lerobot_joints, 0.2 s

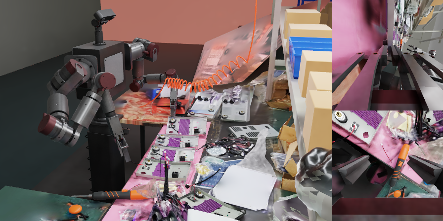R joints 136 -28 -88 -123 83 130 12, 316 -469 141, 31 -1 -95, 62 -75 21, 83. L joints 100 82 -103 -107 -80 72 -16, 277 251 72, 26 -90 -35, 8 -35 93, 9. Camera 937 -1679 855, -32 88 -34, 94 34 0
{"right_j1.pos": 135.8, "right_j2.pos": -27.6, "right_j3.pos": -87.7, "right_j4.pos": -123.2, "right_j5.pos": 83.0, "right_j6.pos": 130.4, "right_j7.pos": 11.8, "right_grip.pos": 100, "left_j1.pos": 100.1, "left_j2.pos": 81.6, "left_j3.pos": -103.4, "left_j4.pos": -106.9, "left_j5.pos": -79.9, "left_j6.pos": 72.3, "left_j7.pos": -15.5, "left_grip.pos": 11}

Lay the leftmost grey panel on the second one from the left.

{"right_j1.pos": 135.8, "right_j2.pos": -27.6, "right_j3.pos": -87.7, "right_j4.pos": -123.2, "right_j5.pos": 83.0, "right_j6.pos": 130.4, "right_j7.pos": 11.8, "right_grip.pos": 100, "left_j1.pos": 99.3, "left_j2.pos": 83.4, "left_j3.pos": -108.3, "left_j4.pos": -100.7, "left_j5.pos": -89.7, "left_j6.pos": 75.2, "left_j7.pos": -7.6, "left_grip.pos": 0}
